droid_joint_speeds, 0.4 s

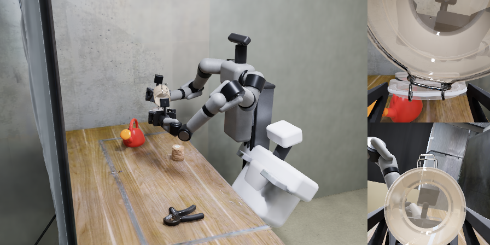R joints -4 52 -16 -126 53 -17 -55, 405 -35 336, 7 94 33, 97 -13 19, 79. L joints 58 155 53 -114 119 -53 -56, 422 -14 256, -5 -99 13, -100 5 -2, 88. Camera 942 1686 845, -34 -88 -34, -93 36 0

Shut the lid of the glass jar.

[0.00, 0.00, 0.00, 0.00, 0.00, 0.00, 0.00, 0.57, 0.01, 0.00, 0.01, 0.01, 0.00, -0.01, 0.00, 0.12]
